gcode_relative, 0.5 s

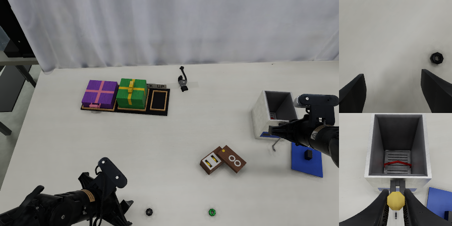R 385 -291 150, 65 -3 -76, -4 -100 0, 14. L 207 148 73, 35 -30 -88, -65 -76 0, 54. Camera 75 18 655, 56 3 -83, 5 -100 0

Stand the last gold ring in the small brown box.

T1 G91 G1 X6.6 Y0.2 Z-1.3 A0.0 B0.0 C0.0 S0.0
T2 G91 G1 X0.0 Y0.0 Z0.0 A0.0 B0.0 C0.0 S55.6
